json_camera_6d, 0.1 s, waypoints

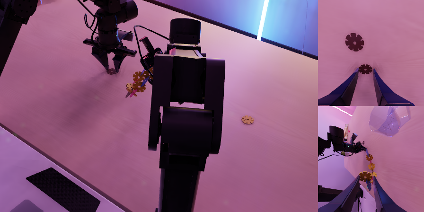R -19 -78 923, -36 -2 93, 50 84 21, 31. L -148 -117 1189, 1 76 65, 90 28 -33, 31. Camera 707, 0 -75 -66
{"right": {"position": [-0.019, -0.078, 0.923], "rotation": [0.783, -0.547, 0.296, 0.504, 0.837, 0.213], "gripper": 0.031}, "left": {"position": [-0.148, -0.117, 1.189], "rotation": [0.437, -0.590, 0.679, 0.899, 0.282, -0.334], "gripper": 0.031}}

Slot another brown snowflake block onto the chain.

{"right": {"position": [-0.020, -0.077, 0.923], "rotation": [0.784, -0.550, 0.288, 0.504, 0.835, 0.221], "gripper": 0.000}, "left": {"position": [-0.148, -0.117, 1.189], "rotation": [0.437, -0.581, 0.686, 0.899, 0.288, -0.329], "gripper": 0.000}}
